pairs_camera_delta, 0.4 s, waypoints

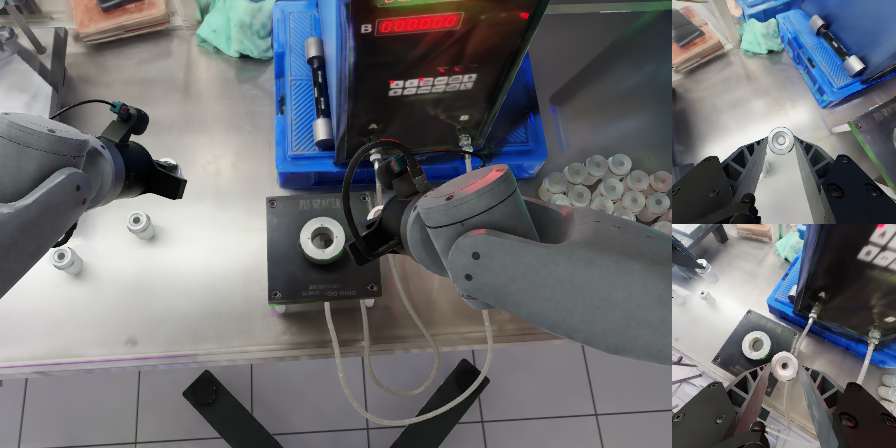R 57 -6 728, -23 -7 97, 86 -47 17, 29. L -228 -68 810, 19 -11 98, 93 35 -14, 29. Camera 879, 0 -35 -94

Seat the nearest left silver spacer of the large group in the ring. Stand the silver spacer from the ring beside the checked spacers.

R: position x=-46 y=+0 z=+4 rotation rx=+0.0 ry=-0.7 rz=-1.9 grip=-14 | L: position x=-21 y=+9 z=+44 rotation rx=-0.3 ry=-0.9 rz=-1.8 grip=-14
